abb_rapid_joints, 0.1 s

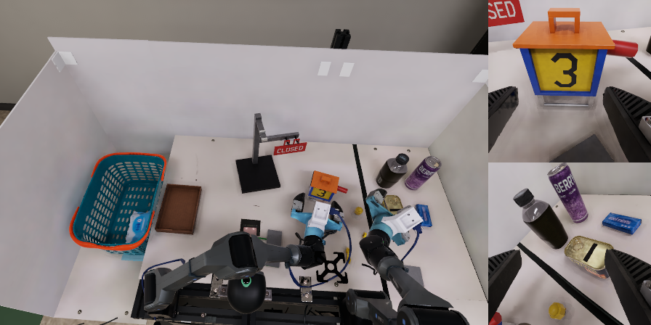R joints -2 65 -14 60 -37 -11, 283 -416 131, 75 -54 -38, -66 -62 -43, 95. L joints -77 139 -93 -85 -57 53, 333 -200 53, 92 -23 -31, -25 -97 -1, 97. Camera -142 44 952, 57 2 -82, 6 -100 1
T_ROB_R: MoveAbsJ [-2.2,65.2,-13.5,60.4,-36.9,-11.2], vmax, fine, tool0;
T_ROB_R: g_MoveTo 95.2;
T_ROB_L: MoveAbsJ [-77.1,138.7,-93.1,-85.3,-56.6,52.9], vmax, fine, tool0;
T_ROB_L: g_MoveTo 96.6;

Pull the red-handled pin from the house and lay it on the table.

T_ROB_R: g_MoveTo 96.4;
T_ROB_L: MoveAbsJ [-75.4,140.2,-95.5,-83.7,-54.6,53.6], vmax, fine, tool0;
